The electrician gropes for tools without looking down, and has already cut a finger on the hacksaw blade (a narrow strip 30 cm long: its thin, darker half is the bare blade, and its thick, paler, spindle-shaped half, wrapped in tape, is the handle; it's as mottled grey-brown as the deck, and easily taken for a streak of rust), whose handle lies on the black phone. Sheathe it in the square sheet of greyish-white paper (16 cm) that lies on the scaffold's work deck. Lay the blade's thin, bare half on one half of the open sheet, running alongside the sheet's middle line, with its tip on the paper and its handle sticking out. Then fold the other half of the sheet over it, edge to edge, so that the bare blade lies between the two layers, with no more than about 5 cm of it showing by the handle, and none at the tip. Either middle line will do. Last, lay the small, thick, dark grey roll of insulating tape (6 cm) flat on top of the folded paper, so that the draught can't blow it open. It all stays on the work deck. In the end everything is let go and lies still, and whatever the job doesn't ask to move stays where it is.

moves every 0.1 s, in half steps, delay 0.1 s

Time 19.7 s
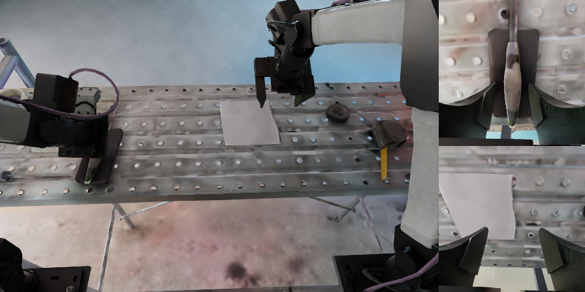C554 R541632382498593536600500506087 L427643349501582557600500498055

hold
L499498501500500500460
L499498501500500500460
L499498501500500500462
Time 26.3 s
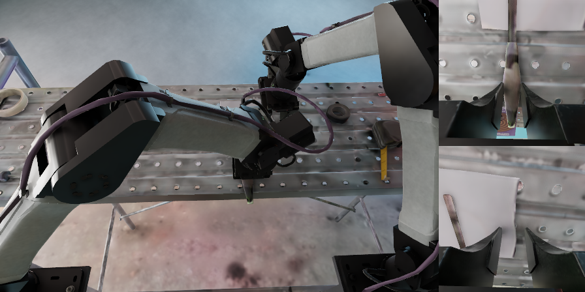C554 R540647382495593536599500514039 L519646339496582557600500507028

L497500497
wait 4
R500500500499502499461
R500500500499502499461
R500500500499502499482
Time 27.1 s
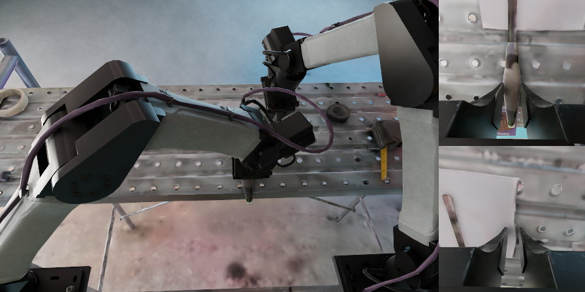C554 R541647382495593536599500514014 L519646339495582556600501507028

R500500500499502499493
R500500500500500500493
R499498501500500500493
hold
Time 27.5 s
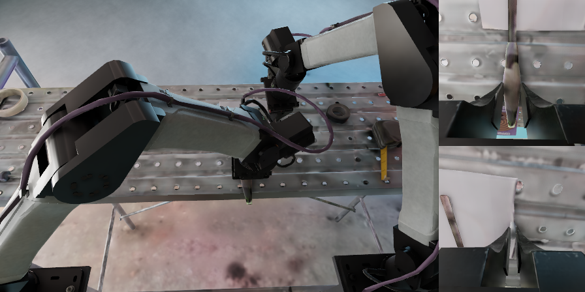C554 R541647382495593536599500514008 L519646338495583556600501507028

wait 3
R494482500
R493470499
R484450499
R476432500
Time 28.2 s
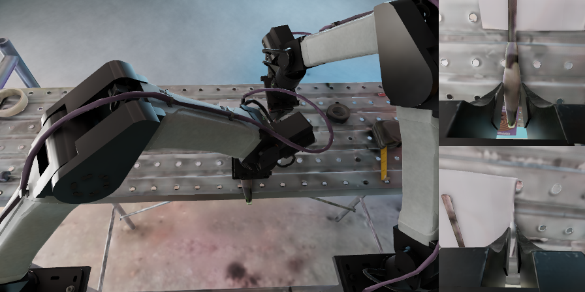C554 R541646382495594535599500514008 L519646338495583556600501507028

R460420496501504501493
R450416495504504501493
R442420493504506501493
R443426492506508500493
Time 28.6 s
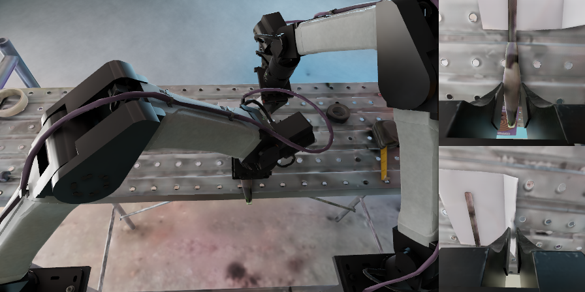C554 R534639382494594533599501514008 L519646338495583556600501507028

R442438493506510500493
R442454493506510497493
R439478493504512496493
R439500493503512494493
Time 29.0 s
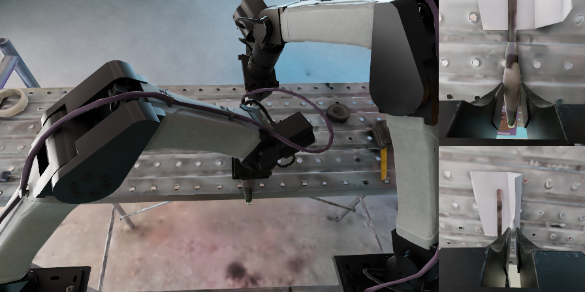C554 R522629381493593535599503513008 L519646338495583556600501507028

R444526493501512493493
R450534495501512493493
R460538499503512494493
R469538502504510496493
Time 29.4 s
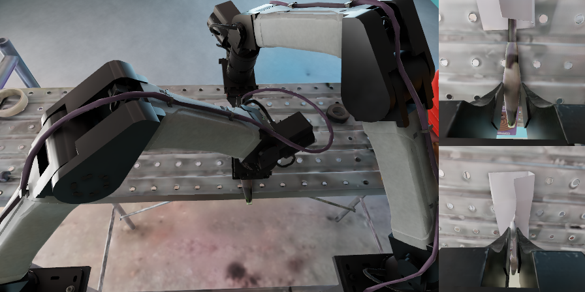C554 R512633380494594534599502511009 L519646338495583556600501507028

R479532502506510497493
R483526507506508497493
R485522508506506500493
R485520508506504500493
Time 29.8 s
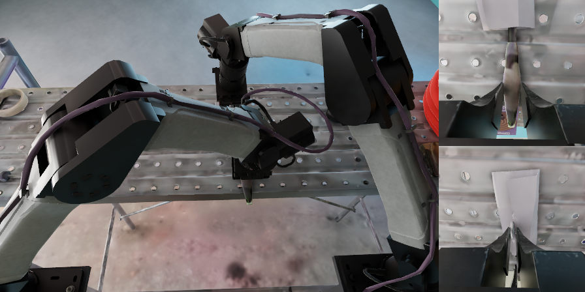C554 R509639379497594533600500508009 L519646338495583556600501507028

R488516508508504500493
R488516508508504500493
R489516509508504500493
R492522509507504498493
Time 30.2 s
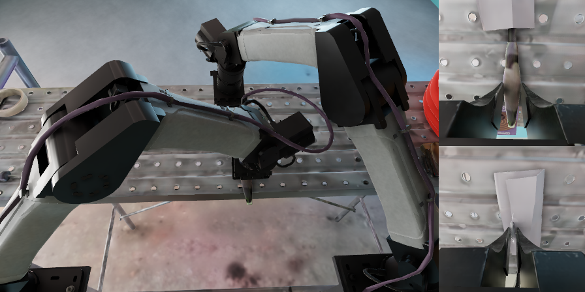C554 R507641379497594533600501508009 L519646338495583556600501507028

R495524509507504498493
R495518509507504498493
R495510509508504500493
R495506509508502500493
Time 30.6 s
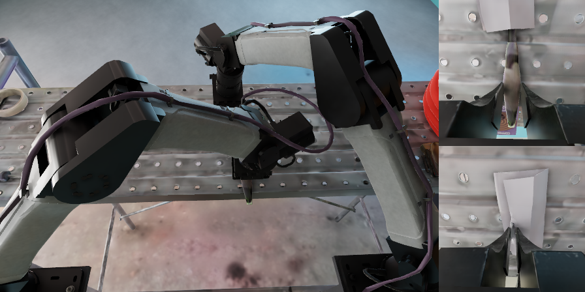C554 R507644379497595532600500507009 L519646338495583556600501507028

R495506509508502500493
R496506510508502500493
R498506509507502498493
R498506509507502498493
R499504507506502500493
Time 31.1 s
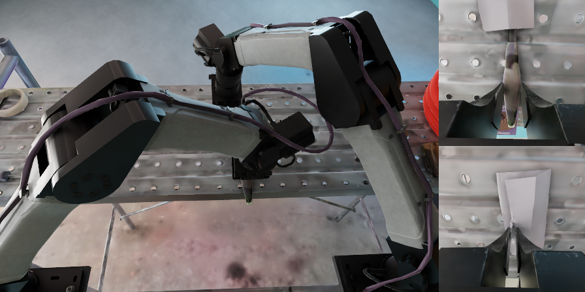C554 R506644379497594533600500507009 L519646338495583556600501507028

R502504507
R502502507
R500498506
hold
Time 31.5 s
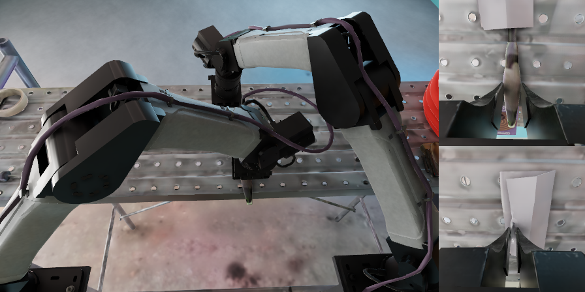C554 R506645380498594535600500507009 L519646338495583556600501507028

hold
hold
hold
hold
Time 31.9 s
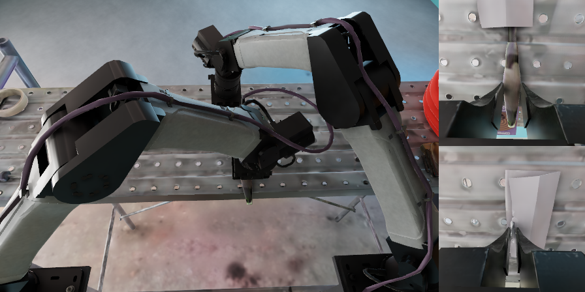C554 R506644380497593536600500506009 L519646338495583556600501507028

hold
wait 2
R500498497499500499514 L500502500500500500527
R500498497499500499513 L500502500501500501527
R501500499499500499510 L500500500501500501524
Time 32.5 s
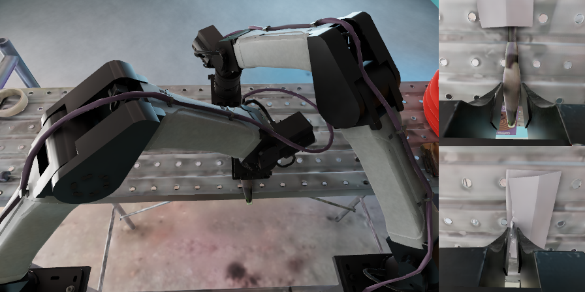C554 R506644380497593536600500506015 L519646338495583556600501507041

R501498499
R503498497
hold
hold
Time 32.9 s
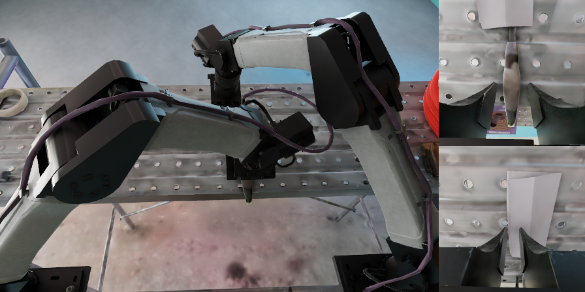C554 R506644380497593536600501506020 L519646338495583556600501507054

R503484497 L499484501503500500532
R501470499 L500470503503500500532
R503450497 L500448503503500500519
R505434494 L500428503
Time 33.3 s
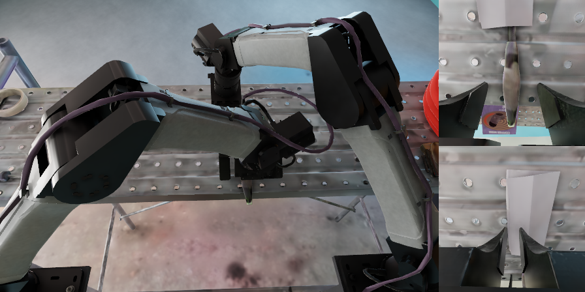C554 R506643380498593536600500506020 L519646338495583556600501507085

R524416489 L499410501
R536394487 L496398502
R556396494506500505511 L494394500
R580412504507500507511 L496394502
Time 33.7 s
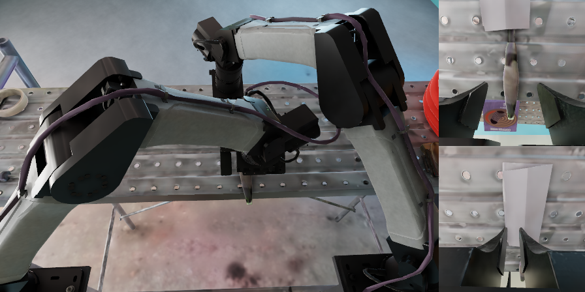C554 R508637378499594534600498506022 L520640338494583555600502507086

R597444509504498504507 L494400500
R598468513503496503540 L487404499
R586474515505492507540 L480406498507502498500
R576468517508490510540 L477404498510504498500
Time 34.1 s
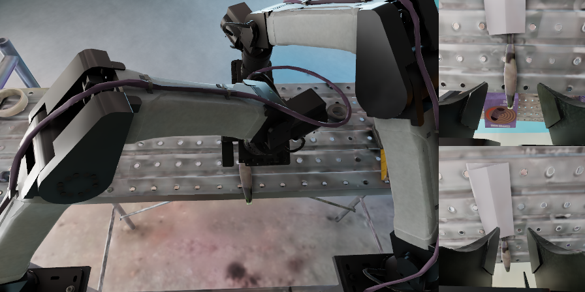C554 R525633379504595532600496502058 L520632339495583555600502507086

R572458522511488512518 L467408500515508498500
R574456526513488512511 L453422498518510500500
R575460525512488511500 L446438497523512502500
R576464523512488511500 L455442505525514499500
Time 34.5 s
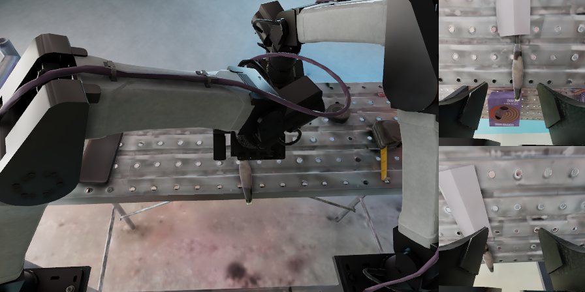C554 R539633380503595531600496502086 L515624337495581558600503504086

R576466520510488509500 L464440510529516494500
R577466519510488509500 L470436516529516491500
R576464520512488511500 L471434514531516490500
R576466520512488511500 L472434516532516488500
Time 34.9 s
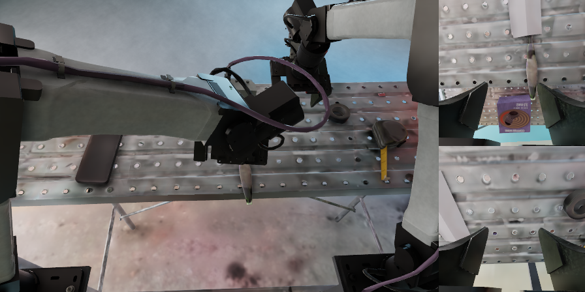C554 R554633383503595530600496502086 L507622336498577564600505497086

R576466520513488509500 L470436516531514490500
R576466520512486508500 L477440517529512491500
R576466520512486508500 L483444519528510490500
R576466520512486508500 L484448518525508490500
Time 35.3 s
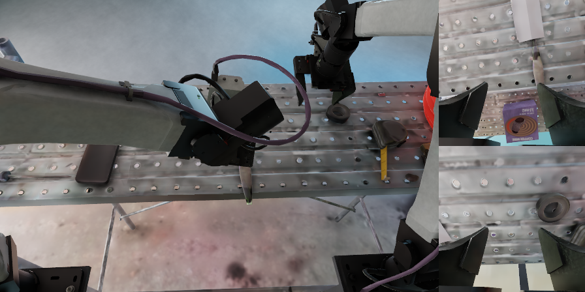C554 R569633385502595530600497502086 L501618335504571571599504491086

R576470520515486508500 L491454516519506491500
R575476522515486508500 L497456516517504491500
R566478522515486508500 L501460517514502491500
R542502519513488506500 L496464513511500494500
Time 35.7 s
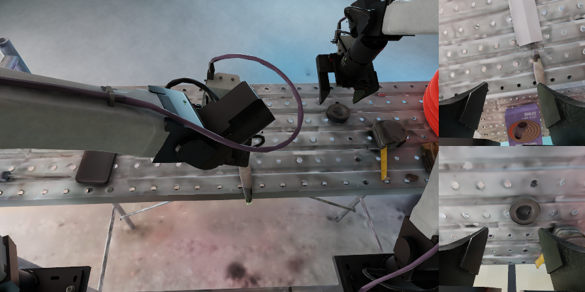C554 R583633386501595530600498502086 L500616336507567574599503487086

R519522517512488505500 L495464512511498494500
R499524516512488505500 L494464513511498494500
R492540506507488507500 L495470512510498492500
R493548502506490505500 L498480509507500495500
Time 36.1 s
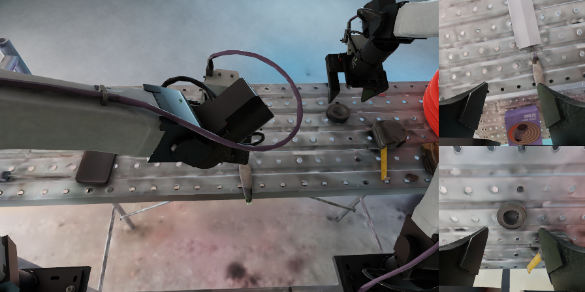C554 R588634388501594534600498503086 L500613336509565576599502487086

R494548503505492507500 L499494504
R494544503505492507500
R495536506506492505500
R496530504506494505500
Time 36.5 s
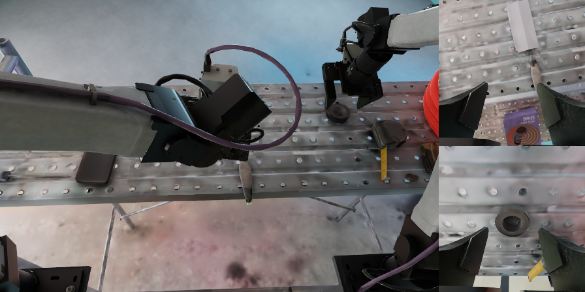C554 R588640388500594533600498505086 L500611337510563577599501487086

R496528504506494505500
R496524502506494505500
R496524502503494506500
R494526500503494506500
